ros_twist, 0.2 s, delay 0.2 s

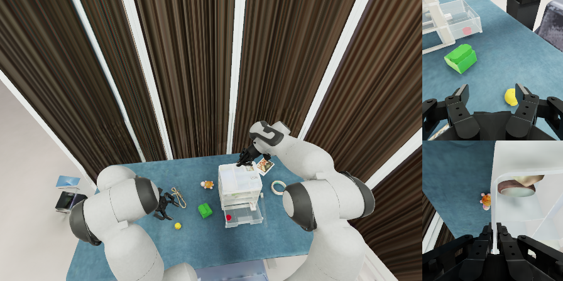R 591 -79 241, -7 62 -78, -99 -12 0, 5. L 383 290 94, -23 -75 -62, -94 33 -6, 66. Camera -70 67 1103, 70 1 -71, -1 -100 -2

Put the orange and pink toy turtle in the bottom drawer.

right_twist: {linear: {x: 0.000, y: 0.000, z: 0.000}, angular: {x: 0.00, y: 0.00, z: 0.00}}
right_gripper: {position: 0.000}
left_twist: {linear: {x: 0.108, y: -0.083, z: 0.018}, angular: {x: 0.35, y: -0.04, z: 0.17}}
left_gripper: {position: 0.066}
